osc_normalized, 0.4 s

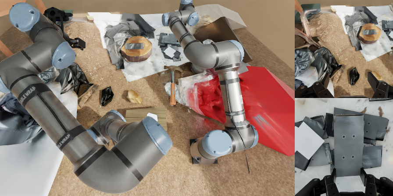R 860 -231 47, 1 0 -100, 100 4 1, 57. L 380 360 416, 48 -3 -88, -2 -100 2, 88. Camera -194 39 1002, 48 -2 -88, -1 -100 2

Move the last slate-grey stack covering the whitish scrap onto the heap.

[-0.002, -0.001, -0.002, 0.000, 0.000, 0.000, 0.08, 0.000, 0.000, 0.000, 0.000, 0.000, 0.000, -1.00]
